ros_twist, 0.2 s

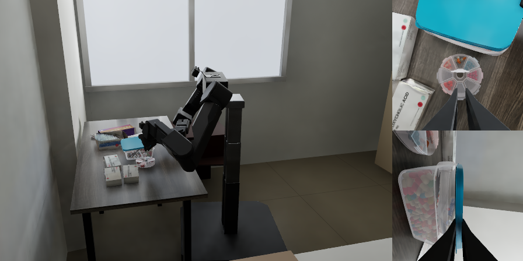R 461 -20 81, 97 23 -8, 6 9 99, 7. L 473 144 96, 24 -36 -90, -84 -54 -1, 11. Base. Camera 299 1878 829, -5 -94 -34, -100 5 0

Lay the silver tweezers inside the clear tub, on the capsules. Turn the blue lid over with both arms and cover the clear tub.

right_twist: {linear: {x: -0.015, y: 0.002, z: -0.002}, angular: {x: 0.15, y: 0.03, z: 0.00}}
right_gripper: {position: 0.000}
left_twist: {linear: {x: 0.002, y: 0.005, z: 0.000}, angular: {x: 0.02, y: -0.01, z: 0.00}}
left_gripper: {position: 0.012}
cmd_vel: {linear: {x: 0.000, y: 0.000}, angular: {z: 0.00}}
